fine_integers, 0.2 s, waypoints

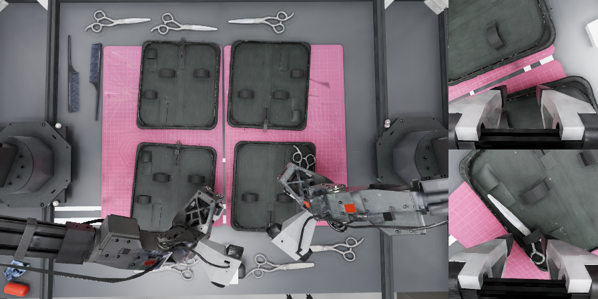R -66 -178 64, 2 -2 -100, 61 79 -1, 33. L -112 25 59, 14 -40 -91, -85 42 -31, 35. Camera -3 1 700, 5 0 -100, -1 -100 0
-6632,-17772,6363,10018,29510,-238,3309,-11219,2495,5896,15176,-25739,6467,3466

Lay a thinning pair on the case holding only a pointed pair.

-13457,-14884,6942,14935,27540,-87,3345,-6432,8892,6427,15384,-25799,5937,3520
